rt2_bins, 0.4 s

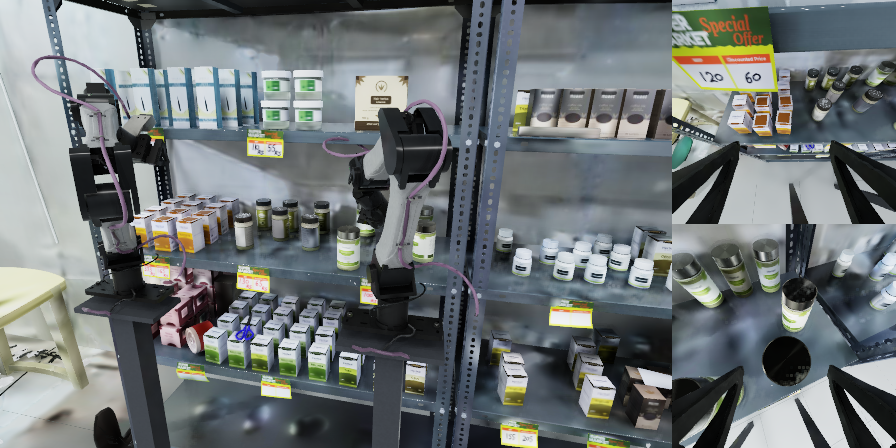R 308 -274 140, 70 -30 -65, -39 -92 1, 86. L 192 356 308, 84 1 -54, 0 -100 -2, 90. Camera -730 -366 477, 93 22 -31, 23 -97 0

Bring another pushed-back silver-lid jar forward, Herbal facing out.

0 133 131 125 128 129 128 7 128 128 128 128 128 128 0
